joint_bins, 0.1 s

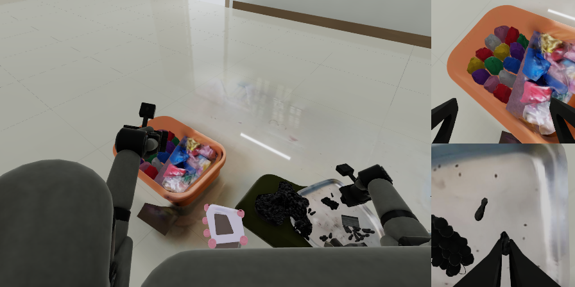R joints -3 22 11 -72 -26 48 -46, 465 -426 147, 22 2 -98, 22 -97 3, 7. L joints 4 19 2 -117 4 60 -1, 593 287 361, 74 13 -66, -2 -98 -22, 89. Torso joints 139. Base. Camera 64 60 871, 70 0 -72, -1 -100 0

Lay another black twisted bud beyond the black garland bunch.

128 128 128 128 128 128 128 6 128 128 128 128 128 128 128 253 128 128 128 128
